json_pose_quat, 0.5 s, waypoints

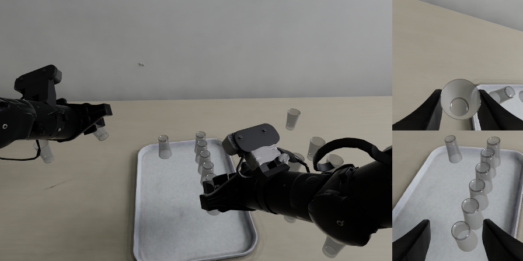R 313 -61 96, 62 51 -60, 48 -85 -22, 50. L 433 196 142, 76 -19 -62, 1 -95 31, 32. Camera 6 -21 462, 78 1 -63, 0 -100 -2
{"right": {"position": [0.313, -0.061, 0.096], "rotation": [0.208, -0.875, -0.180, -0.398], "gripper": 0.050}, "left": {"position": [0.433, 0.196, 0.142], "rotation": [0.141, 0.897, 0.073, 0.412], "gripper": 0.032}}

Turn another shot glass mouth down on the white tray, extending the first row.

{"right": {"position": [0.340, -0.055, 0.146], "rotation": [0.379, -0.857, 0.046, -0.347], "gripper": 0.051}, "left": {"position": [0.376, 0.107, 0.161], "rotation": [0.326, 0.856, 0.208, 0.343], "gripper": 0.028}}
